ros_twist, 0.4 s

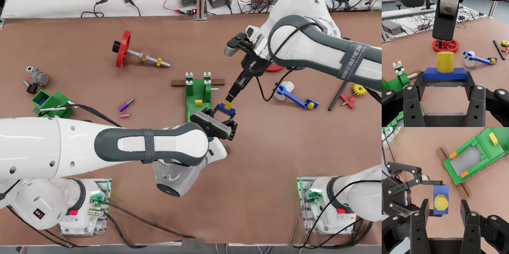R 301 -95 355, -31 37 -87, 74 -48 -47, 46. L 264 -74 303, 77 -51 -37, -54 -84 4, 56. Camera -47 30 1042, 33 2 -94, -1 -100 -3

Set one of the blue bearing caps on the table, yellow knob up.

right_twist: {linear: {x: -0.001, y: 0.000, z: 0.000}, angular: {x: 0.00, y: 0.00, z: 0.00}}
right_gripper: {position: 0.046}
left_twist: {linear: {x: 0.001, y: 0.000, z: 0.000}, angular: {x: 0.00, y: 0.00, z: 0.00}}
left_gripper: {position: 0.016}
